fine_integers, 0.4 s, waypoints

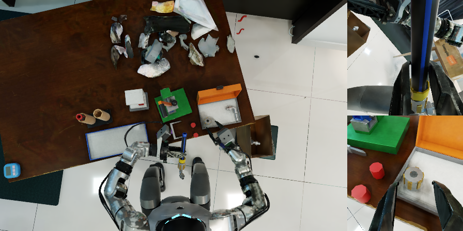R 326 -163 46, 80 49 -34, 52 -85 -1, 40. L 221 -33 114, -14 -99 -8, -54 1 84, 17. Camera 261 5 1189, 10 -1 -99, -5 -100 0
32563,-16331,4591,-22563,-6258,-15722,3958,22107,-3332,11420,15560,-5764,3276,1743

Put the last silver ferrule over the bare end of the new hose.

33631,-15655,3457,-22532,-6538,-15676,4018,22469,-3359,11668,15543,-5680,3320,0
